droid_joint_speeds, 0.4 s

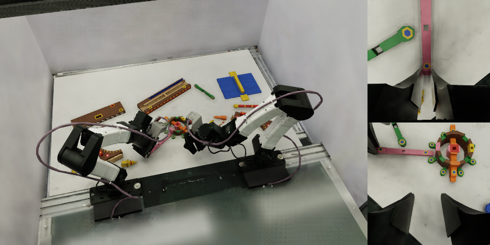R joints 79 72 21 13 34 23, 136 -29 70, 67 54 -51, 63 -78 0, 49. L joints -43 67 24 -22 5 11, 150 159 19, 26 -35 -90, -81 -58 -1, 14. Camera -595 162 1148, 61 -14 -78, -22 -98 0

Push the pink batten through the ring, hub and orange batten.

[0.00, 0.00, 0.00, 0.00, 0.00, 0.00, 0.41, -0.01, 0.01, 0.01, -0.01, -0.01, -0.01, 1.00]
